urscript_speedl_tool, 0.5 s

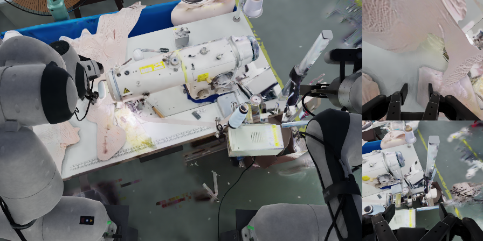R 389 730 386, 2 86 50, 100 -1 -2, 89. L -352 1120 537, 0 100 0, 92 0 -40, 46. Camera 1139, 2 93 37, 100 -2 0

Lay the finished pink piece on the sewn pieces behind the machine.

speedl(in_tool([0.000, 0.000, 0.000, 0.00, 0.00, 0.00]), a=5) # right
rq_move(0) # right
speedl(in_tool([0.001, 0.001, 0.000, 0.00, 0.00, 0.00]), a=5) # left
rq_move(255) # left
